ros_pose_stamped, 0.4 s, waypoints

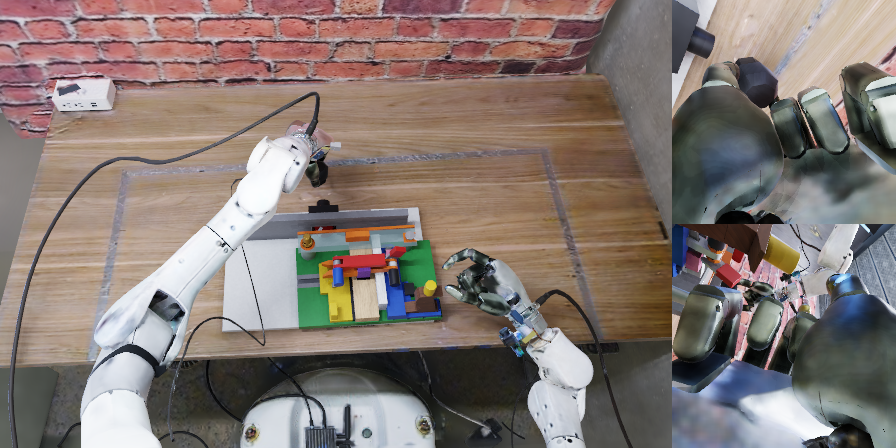R 391 -203 193, -1 87 49, -100 -1 0, 29, tips 41 -141 240, 43 -179 240, 32 -140 150, 53 -143 142, 67 -149 120. L 681 32 126, 1 0 -100, 99 -15 1, 41, tips -9 142 240, -9 195 238, 4 149 142, 22 154 132, 41 162 118. Camera 0 22 1123, 48 -2 -88, -5 -100 0
right_pose: {position: {x: 0.3912, y: -0.2026, z: 0.1930}, orientation: {x: -0.359, y: 0.353, z: 0.613, w: 0.609}}
right_gripper: {position: 0.0288}
right_thumb: {thumb_x: 0.0412, thumb_y: -0.1410, thumb_z: 0.2396}
right_index: {index_x: 0.0428, index_y: -0.1791, index_z: 0.2398}
right_middle: {middle_x: 0.0316, middle_y: -0.1403, middle_z: 0.1500}
right_ring: {ring_x: 0.0532, ring_y: -0.1434, ring_z: 0.1423}
right_little: {little_x: 0.0670, little_y: -0.1492, little_z: 0.1197}
left_pose: {position: {x: 0.6806, y: 0.0321, z: 0.1264}, orientation: {x: 0.760, y: 0.650, z: 0.004, w: 0.001}}
left_gripper: {position: 0.0405}
left_thumb: {thumb_x: -0.0089, thumb_y: 0.1416, thumb_z: 0.2395}
left_index: {index_x: -0.0090, index_y: 0.1952, index_z: 0.2381}
left_middle: {middle_x: 0.0041, middle_y: 0.1491, middle_z: 0.1420}
left_ring: {ring_x: 0.0221, ring_y: 0.1536, ring_z: 0.1324}
left_little: {little_x: 0.0408, little_y: 0.1621, little_z: 0.1180}

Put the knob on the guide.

right_pose: {position: {x: 0.3912, y: -0.2028, z: 0.1931}, orientation: {x: -0.359, y: 0.352, z: 0.613, w: 0.609}}
right_gripper: {position: 0.0307}
right_thumb: {thumb_x: 0.0412, thumb_y: -0.1415, thumb_z: 0.2394}
right_index: {index_x: 0.0428, index_y: -0.1790, index_z: 0.2397}
left_pose: {position: {x: 0.5891, y: 0.0475, z: 0.1682}, orientation: {x: 0.739, y: 0.673, z: 0.008, w: 0.005}}
left_gripper: {position: 0.0000}
left_thumb: {thumb_x: -0.0089, thumb_y: 0.1415, thumb_z: 0.2396}
left_index: {index_x: -0.0090, index_y: 0.1951, index_z: 0.2381}
left_ring: {ring_x: 0.0221, ring_y: 0.1535, ring_z: 0.1325}
